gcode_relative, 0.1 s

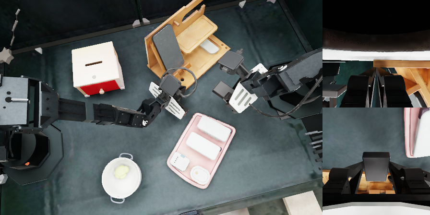R 6 -214 85, 28 23 -93, -60 80 2, 45. L 85 -89 23, 48 -79 -39, 85 53 -2, 0. Camera -181 22 665, 32 -3 -95, -22 -97 -5

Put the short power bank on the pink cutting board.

T1 G91 G1 X-11.9 Y5.4 Z1.5 A0.0 B0.1 C1.0 S33.3
T2 G91 G1 X0.2 Y-0.1 Z0.3 A-0.2 B0.1 C0.0 S0.0
